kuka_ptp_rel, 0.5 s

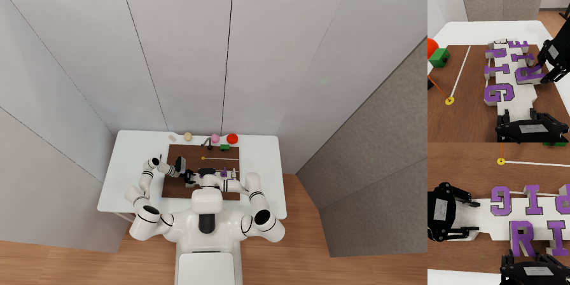R joints 65 121 -143 -82 37 87 87, 275 5 63, 21 1 -98, 5 -100 0, 42. L joints -33 -103 97 45 -82 -73 97, 345 108 60, 3 -65 -76, -100 -4 0, 44. Camera -140 -18 1452, 48 0 -88, 3 -100 1

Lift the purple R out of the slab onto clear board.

R: PTP_REL {A1 0.93, A2 -0.77, A3 0.71, A4 -1.53, A5 1.03, A6 1.32, A7 0.61}
R: GRIP(29.8)
L: PTP_REL {A1 0.04, A2 0.01, A3 0.12, A4 0.16, A5 -0.04, A6 0.07, A7 -0.14}
L: GRIP(43.9)
